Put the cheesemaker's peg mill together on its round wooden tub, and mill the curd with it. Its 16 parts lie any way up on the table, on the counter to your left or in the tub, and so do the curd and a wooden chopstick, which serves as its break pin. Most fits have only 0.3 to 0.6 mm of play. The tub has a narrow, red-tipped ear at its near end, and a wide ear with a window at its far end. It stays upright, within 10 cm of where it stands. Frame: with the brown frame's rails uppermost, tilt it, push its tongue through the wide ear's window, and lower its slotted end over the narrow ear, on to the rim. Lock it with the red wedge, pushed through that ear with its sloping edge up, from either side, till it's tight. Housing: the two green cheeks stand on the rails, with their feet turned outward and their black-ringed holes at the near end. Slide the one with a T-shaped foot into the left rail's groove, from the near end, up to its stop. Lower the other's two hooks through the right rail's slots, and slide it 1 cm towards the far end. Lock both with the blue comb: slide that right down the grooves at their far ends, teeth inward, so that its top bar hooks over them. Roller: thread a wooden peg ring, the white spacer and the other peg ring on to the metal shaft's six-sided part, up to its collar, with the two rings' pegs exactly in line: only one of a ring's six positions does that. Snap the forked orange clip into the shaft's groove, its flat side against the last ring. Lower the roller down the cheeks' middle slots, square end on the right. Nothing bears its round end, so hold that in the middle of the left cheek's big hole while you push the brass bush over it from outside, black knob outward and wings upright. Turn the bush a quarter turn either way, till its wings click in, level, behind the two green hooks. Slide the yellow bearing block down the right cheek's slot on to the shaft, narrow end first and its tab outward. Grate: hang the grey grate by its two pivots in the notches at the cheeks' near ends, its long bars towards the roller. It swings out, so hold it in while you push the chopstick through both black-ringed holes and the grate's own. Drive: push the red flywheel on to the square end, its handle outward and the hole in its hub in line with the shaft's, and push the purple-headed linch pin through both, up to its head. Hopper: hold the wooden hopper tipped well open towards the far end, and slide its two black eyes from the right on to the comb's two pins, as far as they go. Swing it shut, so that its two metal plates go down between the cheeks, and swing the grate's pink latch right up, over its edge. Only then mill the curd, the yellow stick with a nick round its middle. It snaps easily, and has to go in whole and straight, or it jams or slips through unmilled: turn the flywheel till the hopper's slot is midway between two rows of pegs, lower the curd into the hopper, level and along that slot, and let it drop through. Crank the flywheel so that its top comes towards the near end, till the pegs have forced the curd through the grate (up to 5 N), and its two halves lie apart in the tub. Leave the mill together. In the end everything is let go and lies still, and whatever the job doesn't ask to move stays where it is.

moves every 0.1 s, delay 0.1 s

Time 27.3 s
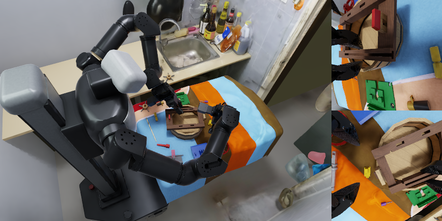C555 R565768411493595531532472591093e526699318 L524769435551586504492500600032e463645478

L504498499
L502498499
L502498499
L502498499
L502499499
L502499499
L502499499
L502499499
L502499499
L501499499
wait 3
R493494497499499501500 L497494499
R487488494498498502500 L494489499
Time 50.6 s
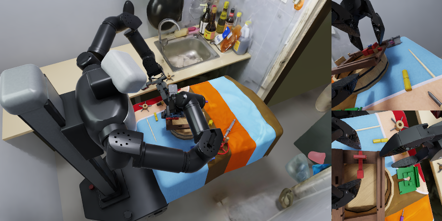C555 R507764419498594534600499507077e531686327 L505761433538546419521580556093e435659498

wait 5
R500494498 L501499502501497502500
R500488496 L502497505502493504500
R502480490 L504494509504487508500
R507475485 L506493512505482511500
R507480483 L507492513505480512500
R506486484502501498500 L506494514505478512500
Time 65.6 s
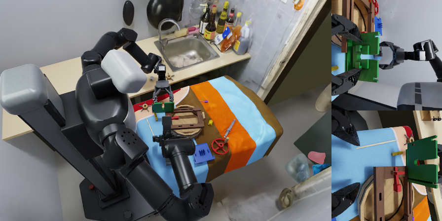C555 R497772393496581558600501506092e515689278 L494755431507526404400499493069e430685498

L525499502
L525500502
L522500502
L520500502
L512500502
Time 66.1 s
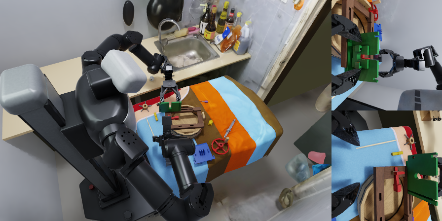C555 R497772393496581558600501506092e515689278 L505755431507526404400499493069e437687495

L505500501
hold
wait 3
L509500501
L517500502
L522500501
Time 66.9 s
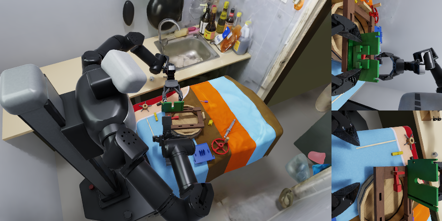C555 R497772393496581558600501506092e515689278 L509755432507526404400499492069e440688493

L524500501
L526500501
L526500501
L524500500
L523500500
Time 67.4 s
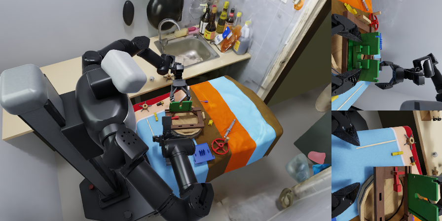C555 R497772393496581558600501506092e515689278 L521755433507526404400499492070e449692488

L516500500
L510500500
L507501500
L507500499
L504500499
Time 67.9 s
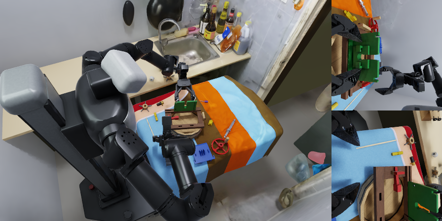C555 R497772393496581558600501506092e515689278 L527755433507526404400499492070e454695483

hold
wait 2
L499499504
L496497507
L496496512
L496496513
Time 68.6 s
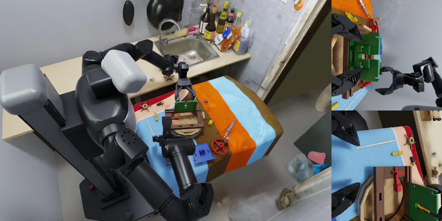C555 R497772393496581558600501506092e515689278 L527755435508526404400499492070e454695483

L498496513
L498497513
L498497513
L498497512
L499498507
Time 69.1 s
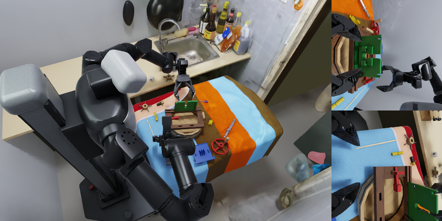C555 R497772393496581558600501506092e515689278 L526753442507526404400499492070e453695484

L499499502
L491497502502499502500
L484494504503497504500
L468486510505493507500
L456481512507490510500
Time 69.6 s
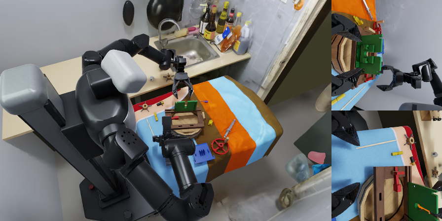C555 R497772393496581558600501506092e515689278 L523751444511530405401496487070e445689490

L445478515508488512504
L443478514508487513500
L441481513508487512500
L442483513508487512500
L444486512508486512506
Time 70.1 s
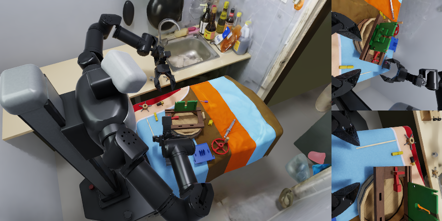C555 R497772393496581558600501506092e515689278 L495745453522550416410477462073e407670501

L445487512508485511505
L446488512509485510509
L447490513509486510507
L447494514509486511509
L444499515510485512506
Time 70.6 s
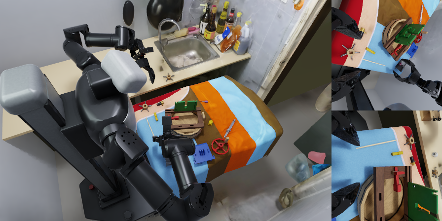C555 R497772393496581558600501506092e515689278 L466742461528569433431466436082e369680486

L443502515510486513500
L443504514510486513500
L443507514510486513506
L443509514510486514505
L443512514510486514505
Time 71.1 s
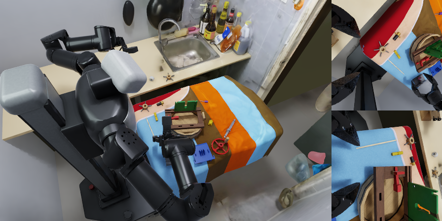C555 R497772393496581558600501506092e515689278 L437745470525586455460467415089e350678468

L443513514509486513500
L443515514509486514500
L443517514509486514500
L448517511508487512500
L452518508507488511500
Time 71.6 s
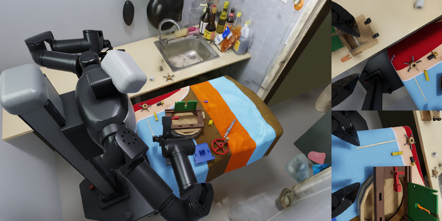C555 R497772393496581558600501506092e515689278 L409752480512596476490477403092e341669452

L456518507506489511500e496487486
L459519506505490510500e498490491
L460521508505490510500
L460522507506490510500
L463523506505491509500
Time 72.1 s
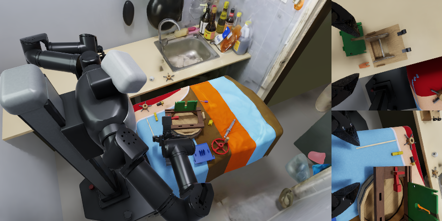C555 R497772393496581558600501506092e515689278 L387762486497599490512491401092e339665445

L465524506505491508500
L473520505504492506500
L481516501502494504500
L491508500501498502500e500501501
L498503498e500497502
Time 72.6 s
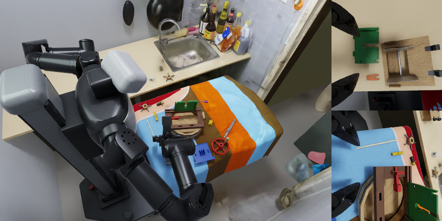C555 R497772393496581558600501506092e515689278 L373771489486599497525500403092e338669443

hold
hold
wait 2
L500508500500500499495
L498515500499500499495
L496522498499499499491
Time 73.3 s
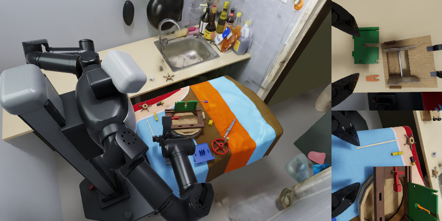C555 R497772393496581558600501506092e515689278 L373772489486599497525501403092e338669444

L497525498500499499493
L498523496499499500495
L498519497
L499516499
L499514498
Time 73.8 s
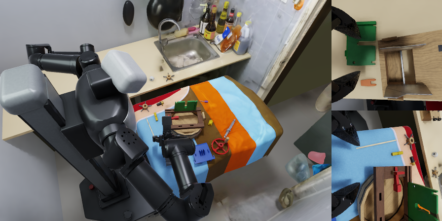C555 R497772393496581558600501506092e515689278 L371783489487599496527500404083e339674445

L499511498
L499510498e501499503
L500506499e501498503
L499502499
L499500499500500500460
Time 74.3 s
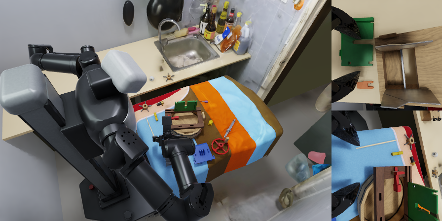C555 R497772393496581558600501506092e515689278 L371788489487599496527500404083e339675446

L500500499500500500460
L500501499500500500460
L500501499500500500460
L500501499500500500460
L500500499500500500460
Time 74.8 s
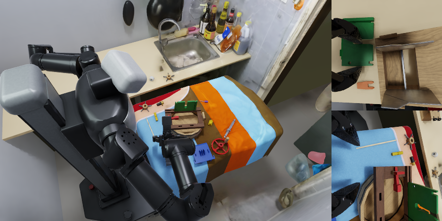C555 R497772393496581558600501506092e515689278 L370787489487599497527500404061e339675446

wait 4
L501495499
L501489499
L501477501500501499490
L500468502
L503460505500507498490
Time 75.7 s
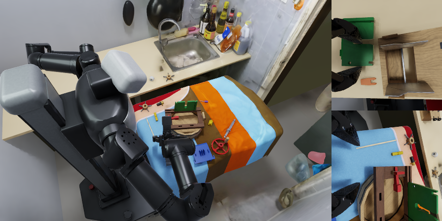C555 R497772393496581558600501506092e515689278 L371782488488599496526499403061e339670444

L506457506500513496490
L507454508501518494490
L506453507501520494490
L509453504501522494490
L513453502501524493490
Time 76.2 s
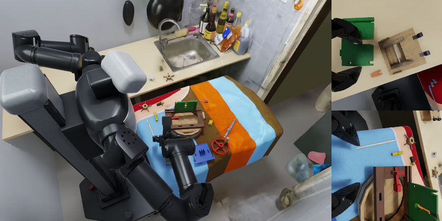C555 R497772393496581558600501506092e515689278 L376763490497600497502497400061e339651436

L518456499501526493490
L519458498501526494490e508477478
L524460495501527495490e507482485
L526462494501527495490
L530465491500527496490
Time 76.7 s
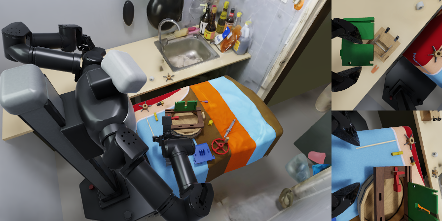C555 R497772393496581558600501506092e515689278 L389739487509599495450500413061e342638424

L533466490499527497490
L538468486497528498490
L542471483496529498490
L546475479494529500490
L549477475492528501490
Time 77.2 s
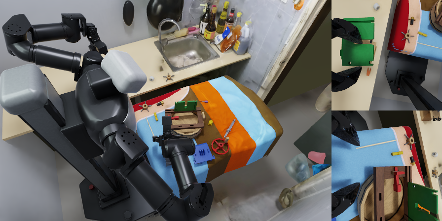C555 R497772393496581558600501506092e515689278 L407724478510598483415499447061e344636432

L551482472489526502490e516499567
L551486471488524503490e525503576
L552490469485521503490
L552493468483519503490
R500491502500498499500 L551497467482516502490
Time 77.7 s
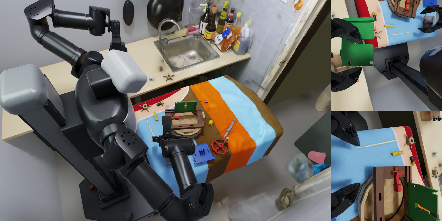C555 R497772393496581558600501506092e516689279 L433716463494591459402488486061e356638466

R501483503500495497500 L552499466480514502490
R503463508501490494500 L552502465479511502490
R504450510500487492500 L552504464478509501490
R507440515501484489488 L550506463477507500490
R508436517501481488488 L551508463477504500490
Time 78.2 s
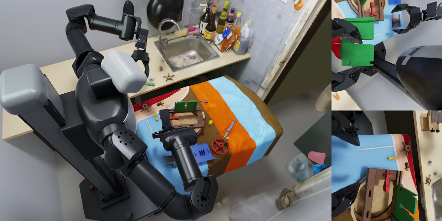C555 R496758394492583556598495521092e520683282 L458717445481571432402484511061e385660496

R508437518500479487477e519474527 L547511464478502500490
R508440519500479487483e517474529 L544513465480501500490
R505445520501479488476 L539514468482500500490
R506450518500479488483 L536514471484500500490
R505456517499477488464 L534515473485500500490
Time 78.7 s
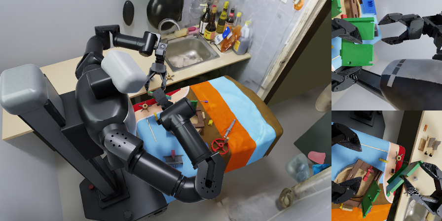C555 R498730401488586550580478556063e528669295 L480723428479544413402490518061e409687499

R505458519499476489471 L534515472486499499490e534530488
R504469518497475490479 L526512478489499499490e526520490
R503476519496474491492 L519508485492499500490
R502494518496475494500e505494523 L511503493496499500490
R502506518496476496500e506506524 L504501497
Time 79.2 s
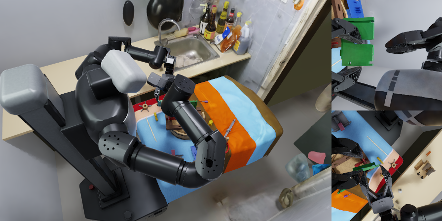C555 R498713411481590540541470586031e531655304 L493729418481527406402495518061e421699495

R499517512496483499500
R499519509498489500500
R499512504499494500500
R500505501
hold
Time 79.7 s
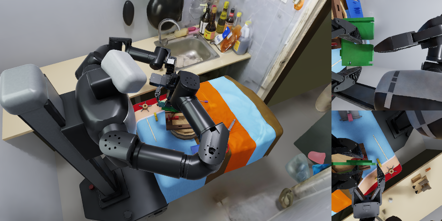C555 R498719415475592531519473594031e533659312 L494729418481527406402495518061e422699494

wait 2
R499509502
R498517504
R495521504500501500500
R495521505
R494517504
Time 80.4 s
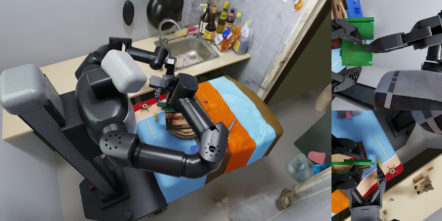C555 R497725417476592532519472594031e533661314 L494729418481527405402495518061e422700494

R495514503
R498507502
R499502501
R501500501500500500469
R500500500500500500469
